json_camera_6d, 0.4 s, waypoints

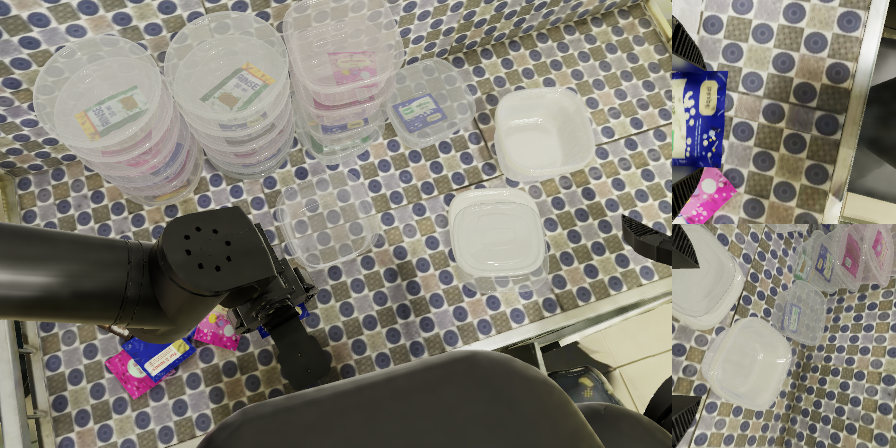R 393 -38 686, -50 -40 77, 78 -60 19, 94. L -86 125 770, -1 31 95, -87 46 -16, 75. Camera 847, 0 -31 -95
{"right": {"position": [0.393, -0.038, 0.686], "rotation": [-0.390, -0.692, -0.607, 0.776, -0.602, 0.188], "gripper": 0.094}, "left": {"position": [-0.086, 0.125, 0.770], "rotation": [0.484, 0.832, -0.269, -0.875, 0.456, -0.163], "gripper": 0.075}}

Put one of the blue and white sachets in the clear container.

{"right": {"position": [0.393, -0.038, 0.686], "rotation": [-0.390, -0.692, -0.607, 0.776, -0.602, 0.188], "gripper": 0.094}, "left": {"position": [-0.032, 0.025, 0.781], "rotation": [0.836, 0.524, -0.166, -0.549, 0.795, -0.259], "gripper": 0.068}}
